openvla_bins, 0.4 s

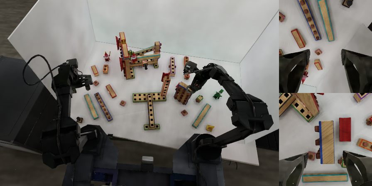R 297 -34 956, -22 35 91, 66 -63 40, 66. L -301 -15 862, -5 35 94, -97 20 -12, 55. Camera 996, 1 -50 -87

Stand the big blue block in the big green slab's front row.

123 135 144 129 128 128 253 128 128 128 128 128 128 208
